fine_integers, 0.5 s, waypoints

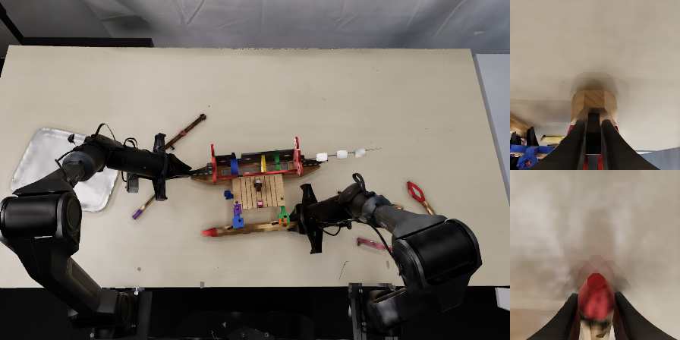R 200 -113 18, -3 50 -86, -99 -11 -3, 22. L 322 160 62, 7 -71 -70, 100 10 0, 9. Camera 7 2 933, 34 -2 -94, 0 -100 2
20010,-11270,1782,-20302,18098,5157,2193,32162,15950,6159,16585,18287,-6945,897

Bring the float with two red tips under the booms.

20702,-11245,1694,-20208,18142,5297,0,32161,15950,6160,16583,18290,-6947,0
